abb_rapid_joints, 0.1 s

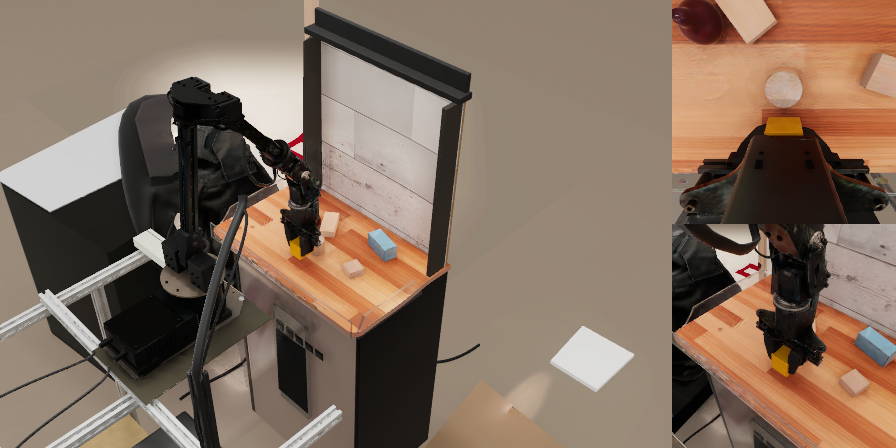R joints 2 7 46 3 37 0, 234 -1 42, 1 0 -100, -2 -100 0, 27. Camera -494 -809 975, 55 54 -63, 70 -71 0
MoveAbsJ [2.1,7.1,45.6,2.7,37.3,0.1], vmax, fine, tool0;
g_MoveTo 27.4;

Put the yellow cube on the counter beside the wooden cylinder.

MoveAbsJ [2.6,9.2,45.5,2.5,35.9,1.8], vmax, fine, tool0;
g_MoveTo 16.4;
